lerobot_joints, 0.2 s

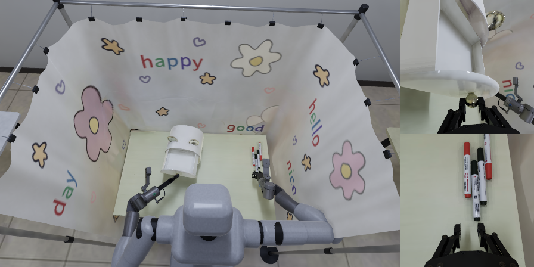R joints 14 76 -59 -114 88 8 -35, 393 -330 75, 65 0 -76, -1 -100 0, 27. L joints 44 27 -18 -124 -91 44 -10, 312 169 192, 66 -69 -28, -5 -42 91, 21. Camera -86 38 1427, 49 0 -87, 3 -100 1
{"right_j1.pos": 14.0, "right_j2.pos": 76.1, "right_j3.pos": -58.8, "right_j4.pos": -113.8, "right_j5.pos": 87.6, "right_j6.pos": 7.9, "right_j7.pos": -35.5, "right_grip.pos": 37, "left_j1.pos": 43.5, "left_j2.pos": 27.0, "left_j3.pos": -18.4, "left_j4.pos": -123.8, "left_j5.pos": -90.6, "left_j6.pos": 44.2, "left_j7.pos": -10.0, "left_grip.pos": 28}

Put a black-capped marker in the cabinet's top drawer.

{"right_j1.pos": 12.7, "right_j2.pos": 76.3, "right_j3.pos": -59.5, "right_j4.pos": -111.7, "right_j5.pos": 87.5, "right_j6.pos": 6.0, "right_j7.pos": -34.8, "right_grip.pos": 37, "left_j1.pos": 43.5, "left_j2.pos": 27.0, "left_j3.pos": -18.4, "left_j4.pos": -123.8, "left_j5.pos": -90.6, "left_j6.pos": 44.2, "left_j7.pos": -10.0, "left_grip.pos": 18}
